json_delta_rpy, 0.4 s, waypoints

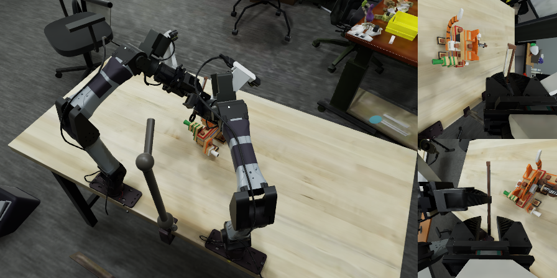R 254 33 314, 36 70 -62, 33 -72 -61, 40. L 300 51 331, 35 -72 -60, -11 -67 74, 15. Camera -382 -345 1064, 56 29 -78, 47 -88 0

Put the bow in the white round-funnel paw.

{"right": {"position": {"x": 0.1, "y": 0.9, "z": -2.9}, "rotation": {"roll": -0.1, "pitch": 0.2, "yaw": -0.1}, "grip": 0.00}, "left": {"position": {"x": 0.7, "y": -0.2, "z": -1.1}, "rotation": {"roll": 0.0, "pitch": 0.2, "yaw": 0.0}, "grip": 0.00}}
